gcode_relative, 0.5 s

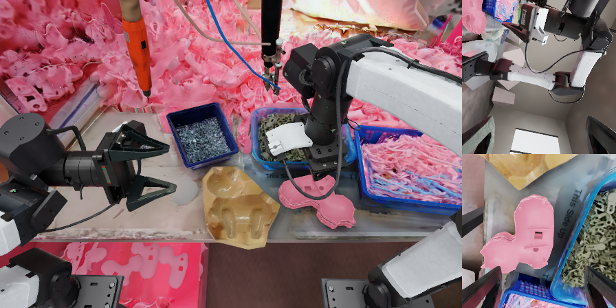R 239 -180 148, -2 -1 -100, 97 25 -2, 77. L 147 87 256, 1 -100 -1, 28 0 96, 81. Camera -93 -26 648, 57 1 -82, 2 -100 -1

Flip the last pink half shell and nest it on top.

T1 G91 G1 X-0.7 Y-0.8 Z-2.3 A-0.2 B0.3 C0.0 S78.2
T2 G91 G1 X0.0 Y0.0 Z0.0 A0.0 B0.0 C0.0 S82.1
